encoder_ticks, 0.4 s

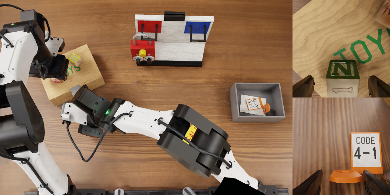R joints 60 130 86 -14 -13 -19, 237 231 24, 7 56 -83, 99 -13 -1, 44. L joints 9 116 90 -64 -1 16, 378 315 92, 1 1 -100, -11 -99 -1, 57. Camera 12 24 910, 33 0 -94, -2 -100 -1
2727,3529,3027,1886,1903,1827,44,2155,3369,3072,1321,2038,2229,57

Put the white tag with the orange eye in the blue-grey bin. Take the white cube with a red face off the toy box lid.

2726,3530,3031,1888,1903,1825,44,2157,3370,3064,1327,2041,2233,58
